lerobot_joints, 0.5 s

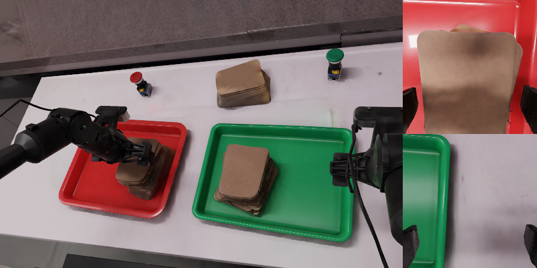R joints -3 71 -41 0 44 1, 257 -301 130, 35 -1 -93, -4 -100 0, 99. L joints -14 94 -55 -2 45 -7, 306 217 82, 16 -3 -99, -9 -100 1, 99. Camera 10 -212 716, 46 34 -82, 14 -94 -31
{"right_j1.pos": -2.9, "right_j2.pos": 71.0, "right_j3.pos": -41.4, "right_j4.pos": -0.3, "right_j5.pos": 44.2, "right_j6.pos": 1.2, "right_grip.pos": 100, "left_j1.pos": -13.6, "left_j2.pos": 94.4, "left_j3.pos": -55.4, "left_j4.pos": -1.8, "left_j5.pos": 44.6, "left_j6.pos": -7.3, "left_grip.pos": 100}

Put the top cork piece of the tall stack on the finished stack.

{"right_j1.pos": -2.9, "right_j2.pos": 71.0, "right_j3.pos": -41.4, "right_j4.pos": -0.3, "right_j5.pos": 44.2, "right_j6.pos": 1.2, "right_grip.pos": 100, "left_j1.pos": -13.9, "left_j2.pos": 94.5, "left_j3.pos": -54.8, "left_j4.pos": -1.1, "left_j5.pos": 43.7, "left_j6.pos": -7.3, "left_grip.pos": 100}
